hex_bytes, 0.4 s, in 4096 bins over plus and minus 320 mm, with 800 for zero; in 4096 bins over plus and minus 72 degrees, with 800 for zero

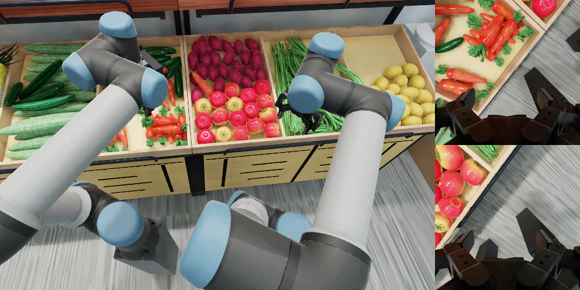R 258 645 481, 0 100 -4, 72 -2 -70, 85. L -239 636 539, -6 100 0, 68 4 -73, 85. Camera 1539, 2 85 53, 100 -2 0

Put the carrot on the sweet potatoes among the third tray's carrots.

800800800800800800004B456C28AD9356F3AA7003
